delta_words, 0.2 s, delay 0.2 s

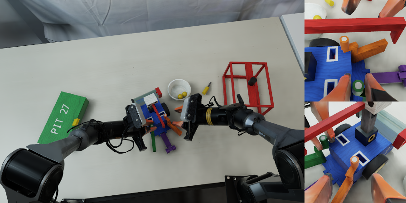R 57 764 262, -75 63 21, 28 0 96, 37. L -31 788 237, 76 59 27, 35 -2 -94, 12. Camera 867, -3 92 39, 100 4 0

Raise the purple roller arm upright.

R left 2 up 6 away 4 tipleft 1 close 1 L close 5
